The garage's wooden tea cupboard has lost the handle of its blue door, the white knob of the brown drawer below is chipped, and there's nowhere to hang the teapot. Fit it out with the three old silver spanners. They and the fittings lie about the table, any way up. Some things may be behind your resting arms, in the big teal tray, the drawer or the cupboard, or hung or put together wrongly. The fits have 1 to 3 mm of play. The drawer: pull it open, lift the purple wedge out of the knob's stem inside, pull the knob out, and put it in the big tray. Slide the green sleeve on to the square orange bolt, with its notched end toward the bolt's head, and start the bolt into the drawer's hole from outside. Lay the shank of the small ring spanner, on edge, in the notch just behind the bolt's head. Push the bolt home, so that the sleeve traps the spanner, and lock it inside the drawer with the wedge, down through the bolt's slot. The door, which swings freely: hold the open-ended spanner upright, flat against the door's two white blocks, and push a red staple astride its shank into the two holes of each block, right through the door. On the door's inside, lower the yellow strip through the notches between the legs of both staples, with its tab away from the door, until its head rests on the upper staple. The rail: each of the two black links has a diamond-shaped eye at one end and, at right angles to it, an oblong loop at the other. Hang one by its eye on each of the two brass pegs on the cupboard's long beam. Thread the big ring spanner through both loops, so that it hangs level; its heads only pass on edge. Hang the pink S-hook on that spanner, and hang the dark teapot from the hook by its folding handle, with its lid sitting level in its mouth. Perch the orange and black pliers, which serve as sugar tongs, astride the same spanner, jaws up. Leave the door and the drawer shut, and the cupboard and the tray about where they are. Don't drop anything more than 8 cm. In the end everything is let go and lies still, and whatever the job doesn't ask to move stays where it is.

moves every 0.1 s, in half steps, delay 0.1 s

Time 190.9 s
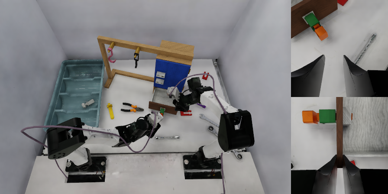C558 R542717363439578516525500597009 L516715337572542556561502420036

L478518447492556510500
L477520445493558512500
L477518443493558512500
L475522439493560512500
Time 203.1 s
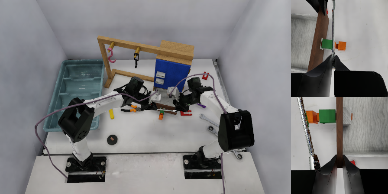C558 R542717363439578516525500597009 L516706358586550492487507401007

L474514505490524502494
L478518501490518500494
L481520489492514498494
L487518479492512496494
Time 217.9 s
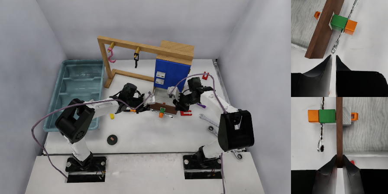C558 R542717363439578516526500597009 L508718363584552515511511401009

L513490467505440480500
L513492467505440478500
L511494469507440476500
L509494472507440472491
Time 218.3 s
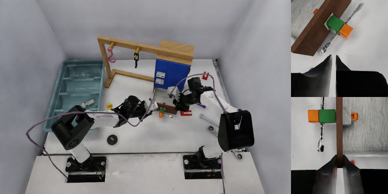C558 R542717363439578516526500597009 L510720357579547538536513408009

L507494470509438470491
L507496472509438470500
L505504472507438470500
L501516474505438472500
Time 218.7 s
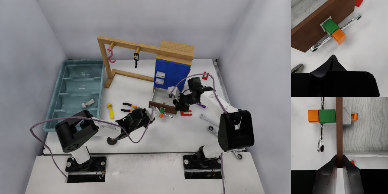C558 R542717363439578516526500597009 L513720351572537559558514420000

L495520476503436472500
L495514478503436472500
L495510480503438472500
L503500486505436472500
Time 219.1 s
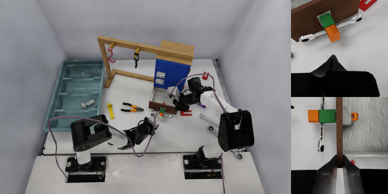C558 R542717363439578516526500597009 L516724346558529576577511437000

L512492489507434470500
L512492497505440474500
L506498502503444480500
L493506512502460490500
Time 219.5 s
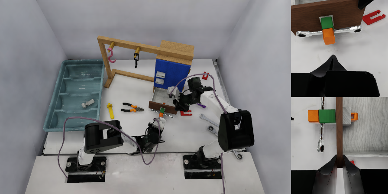C558 R542717363439578516526500597009 L521723345539519590592502460000

L485512513500474498500
L480518511498486502500
L484518511498492504500
L491516514498494504500
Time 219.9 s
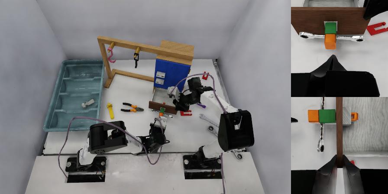C558 R542717363439578516526500597009 L522722347529516594596498471000

L495514514498494504500
L496512510
L496510502
L494512498
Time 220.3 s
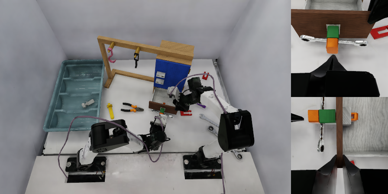C558 R542717363439578516526500597009 L522723350526516595596497474000

L494514494
L494514494496500506500
L494514494
L494512494
L492512494498500506500
L492512494
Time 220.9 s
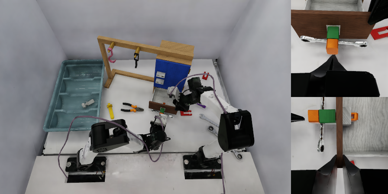C558 R542717363439578516526500597009 L522723350526516595596498474000

L492512494
L492512494
L494512494
L492512494
L494512494
L492512494
L492512494
L494512494
L494512494
L492512494
L492512494
L492512494
L492512494
L494512494
L494512496
L494512496
L494510496
L496510502
L498508506
L498508510
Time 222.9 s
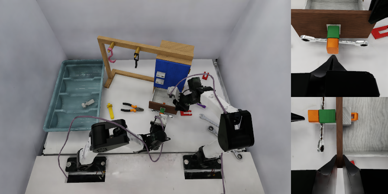C558 R542717363439578516526500597009 L522723350526517595597498474000

L501506516
L505502518
L509500516
L513496515
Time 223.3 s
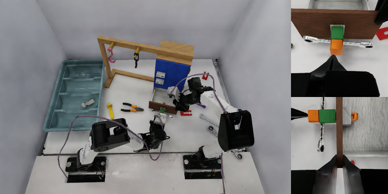C558 R542717363439578516526500597009 L520724352524517596597499476000

L517492515
L517492513
L514494509
L512496507
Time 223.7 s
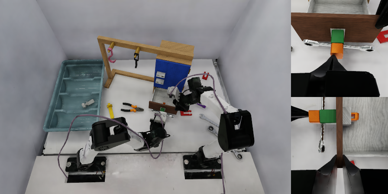C558 R542717363439578516526500597009 L521723354524517596597499476000

L510496508
L510496506
L510496506
L508496506
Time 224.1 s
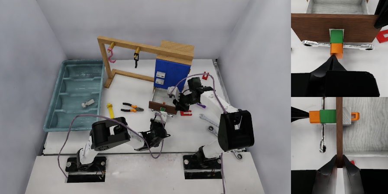C558 R542717363439578516526500597009 L521724354525517595597500475000

L508496506
L508496506
L508496506
L508496506
L508496506
L508496506
L506494506
